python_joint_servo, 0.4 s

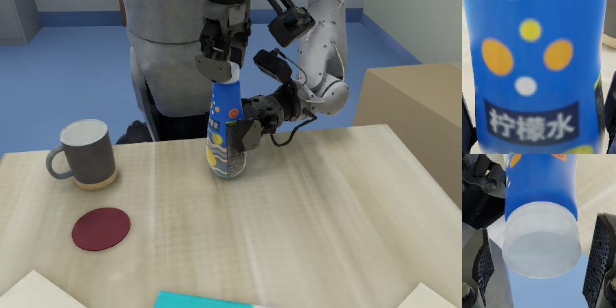R joints 15 -95 -17 -99 24 51 64, 232 94 208, 0 0 -100, 77 -64 0, 55. L joints 112 -68 -77 -90 106 -36 47, 236 89 103, 50 -87 1, -87 -50 0, 74. Camera 797 45 478, -79 8 -61, 9 100 2
right.servo_j([0.257, -1.658, -0.291, -1.733, 0.417, 0.891, 1.122])
right.gripper.move(0.055)
left.servo_j([1.947, -1.185, -1.336, -1.566, 1.858, -0.620, 0.827])
left.gripper.move(0.074)

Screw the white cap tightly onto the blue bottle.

right.servo_j([0.321, -1.680, -0.337, -1.731, 0.318, 0.518, 1.182])
right.gripper.move(0.056)
left.gripper.move(0.050)
